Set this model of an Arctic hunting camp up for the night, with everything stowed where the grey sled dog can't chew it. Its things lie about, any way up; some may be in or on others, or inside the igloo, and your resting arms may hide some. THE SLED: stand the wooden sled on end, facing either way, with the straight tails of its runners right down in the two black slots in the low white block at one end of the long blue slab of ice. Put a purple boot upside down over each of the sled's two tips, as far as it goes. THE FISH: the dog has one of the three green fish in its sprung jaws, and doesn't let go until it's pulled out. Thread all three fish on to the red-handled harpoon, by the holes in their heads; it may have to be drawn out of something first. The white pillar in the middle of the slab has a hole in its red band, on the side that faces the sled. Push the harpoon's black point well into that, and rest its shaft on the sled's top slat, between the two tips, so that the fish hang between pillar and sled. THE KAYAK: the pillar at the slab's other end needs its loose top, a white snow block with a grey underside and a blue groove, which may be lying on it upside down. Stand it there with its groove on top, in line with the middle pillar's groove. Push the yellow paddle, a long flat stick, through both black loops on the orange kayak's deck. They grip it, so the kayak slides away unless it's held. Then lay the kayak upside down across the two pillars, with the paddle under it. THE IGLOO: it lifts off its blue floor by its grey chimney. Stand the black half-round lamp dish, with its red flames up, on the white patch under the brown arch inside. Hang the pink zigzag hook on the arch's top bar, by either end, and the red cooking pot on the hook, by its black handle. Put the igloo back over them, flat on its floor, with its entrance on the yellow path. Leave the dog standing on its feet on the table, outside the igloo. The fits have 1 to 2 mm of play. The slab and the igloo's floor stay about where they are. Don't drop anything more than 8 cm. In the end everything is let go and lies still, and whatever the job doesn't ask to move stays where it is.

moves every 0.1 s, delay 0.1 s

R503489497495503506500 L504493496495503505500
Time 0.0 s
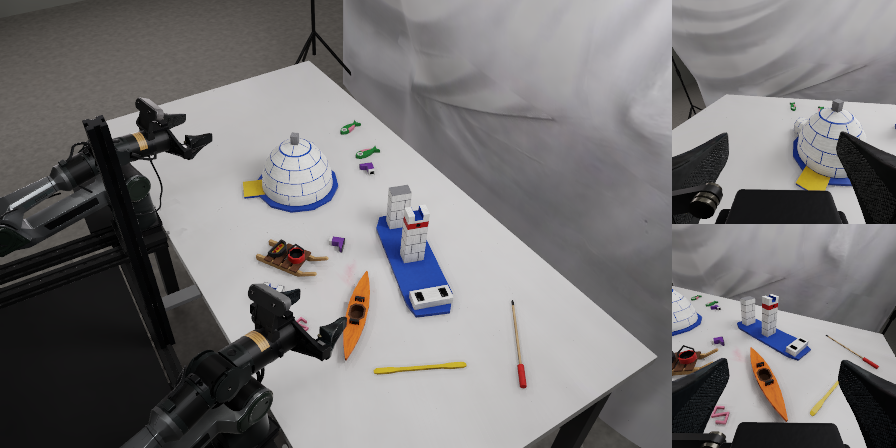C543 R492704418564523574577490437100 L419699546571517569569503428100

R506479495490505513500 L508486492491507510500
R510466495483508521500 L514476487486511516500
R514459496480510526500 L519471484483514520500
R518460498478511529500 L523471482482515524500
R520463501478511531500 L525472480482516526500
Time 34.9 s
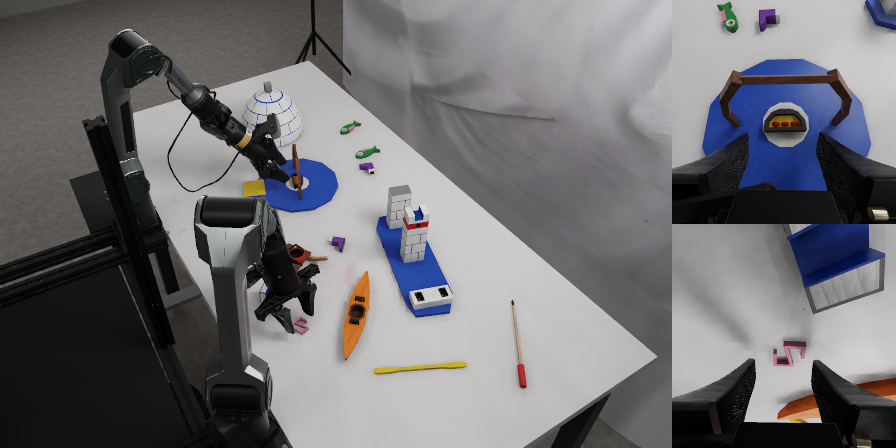C543 R481748442526593474564504577051 L466739555564576512516502401063

R503507502502502500500
R502504502
R502502502
R502501502502502500500
R502500503502502500500
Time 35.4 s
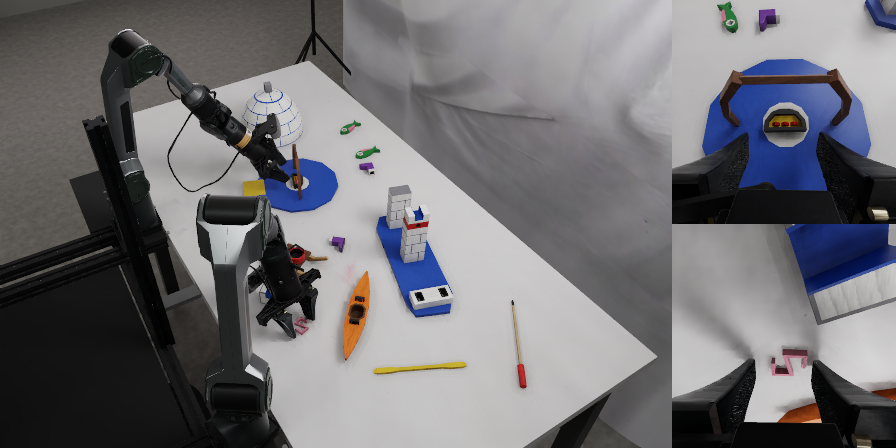C543 R481750442526593475564503577051 L466739555564576512516502401063

R502500503502502500500
R502500502
R501500502
hold
hold
hold
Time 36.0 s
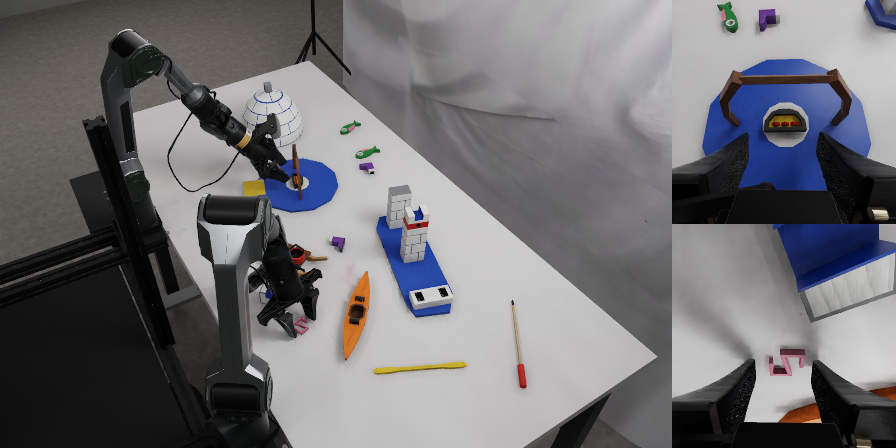C543 R481750442525593475565503576051 L466739555564576512516502401063

R500500501501500500468
R500500500500500500468
R499500499500500500481
R499500498499500500490
R499500498499500500491
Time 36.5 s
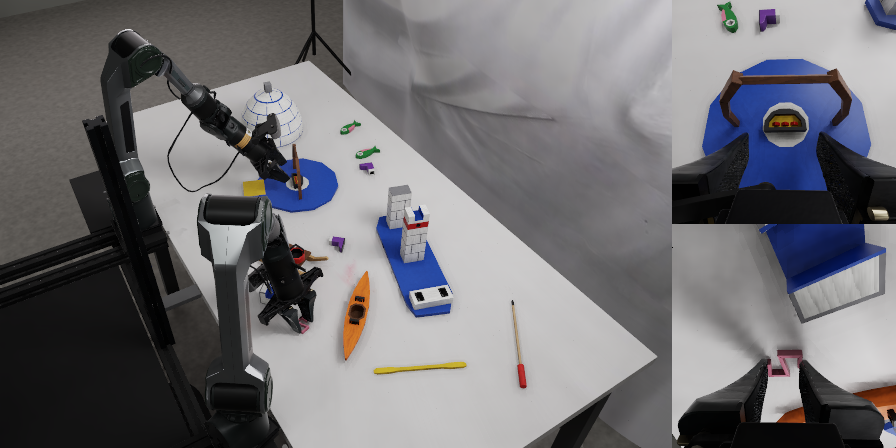C543 R482750442526594476565502576029 L466739555564576512516502401063

R499500498499500500491
R499500498
R499500498
R499500498
R499500498
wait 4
R499486501501501500490 L494491504500501496500
R498471503502501501490 L488482507500503492500
R491458520514501502490 L476471507500505486500
R485451539526501504490 L467465502500508483500
R480447557536502505490 L462463493500509482500
R477445567541502507490 L460463486501510482500
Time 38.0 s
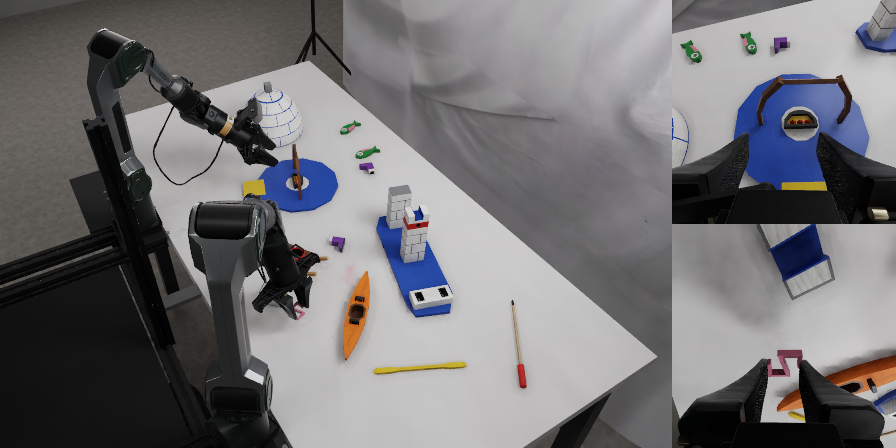C543 R477735450522597496568488572029 L455725560578561510513501401063

R479449579541502507490 L465470479501510485500
R482454586540502507490 L471475477500509487500
R486462590536502507490 L484486481500507492500
R488468592533502507490 L494494486499505495500
R491478594530502507490 L499499491499503498500
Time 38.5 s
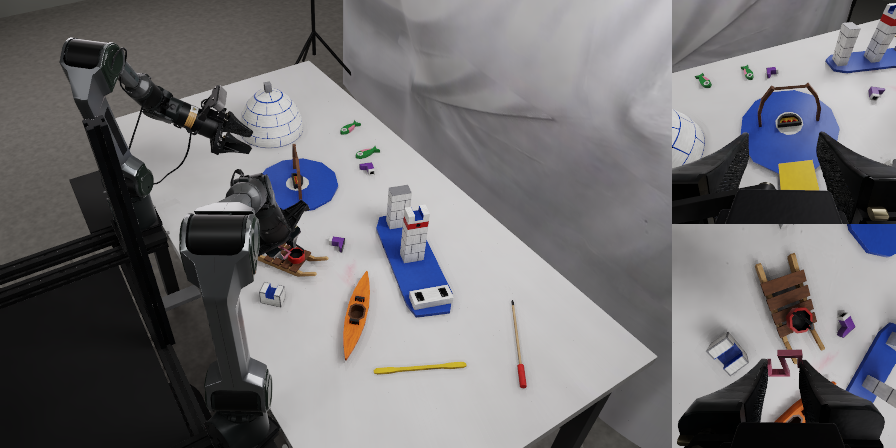C543 R472723478515592536572465560029 L446717556586550505505502400063

R493484594529502507490 L500500493
R495485594529502507490 L500501494
R495484593529502507490 L500501494
R495483593531501508490 L500500495
R495482593532501508490 L500500497
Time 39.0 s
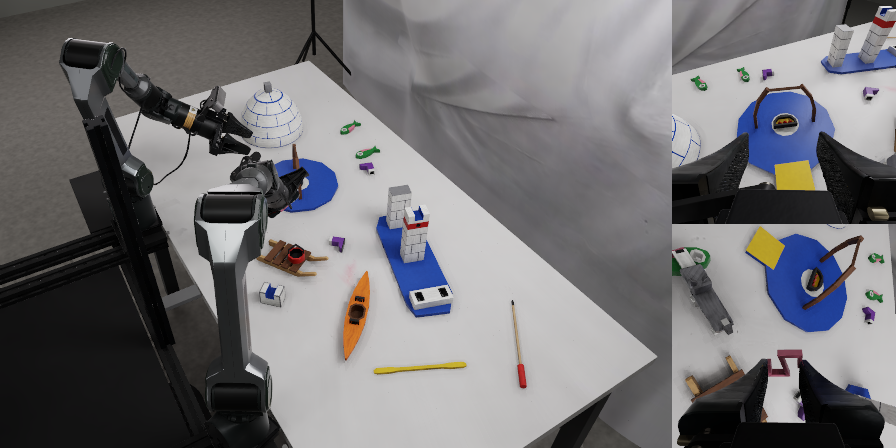C543 R469724513508577563577455545029 L446717554587550504504501400063

R496482593535500509490
R497482591536501510490
R499483580535500509490
R501483570534500508490
R508486549527500506490
